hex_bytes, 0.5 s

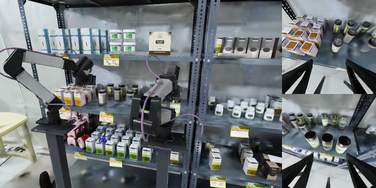R 143 296 930, 2 47 88, 100 0 -2, 80. L -351 288 1109, 5 59 81, 100 -2 -5, 78. Camera 477, 0 31 95, 100 0 0

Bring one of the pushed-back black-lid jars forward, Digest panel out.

8067FF8018008008001A0700ABE8DC8C084481A250
